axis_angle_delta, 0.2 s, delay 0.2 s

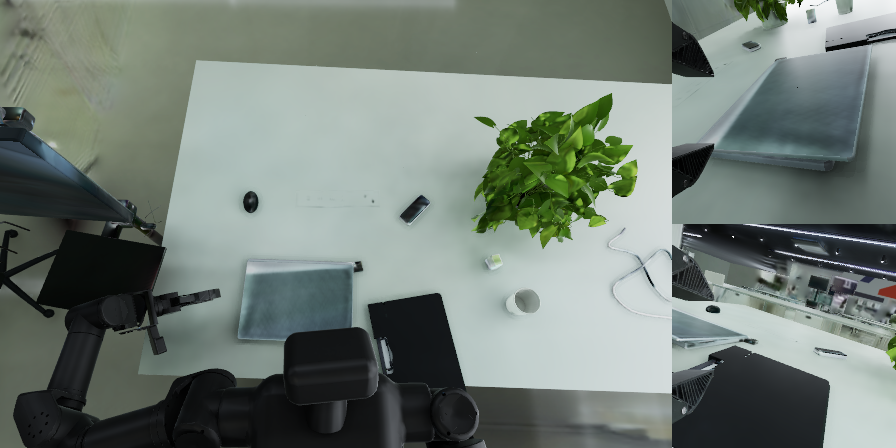R -8 -284 113, 95 26 -17, -8 -30 -95, 61. L 296 339 134, 30 -78 -54, 2 58 -82, 60. Camera 57 -14 1343, 36 -1 -93, 0 -100 1

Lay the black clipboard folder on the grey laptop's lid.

right position: -3.9 -0.4 -1.3; rotation: 0.88 -0.30 -0.37 14.7; gripper: 6.0
left position: 0.0 0.0 0.0; gripper: 6.0
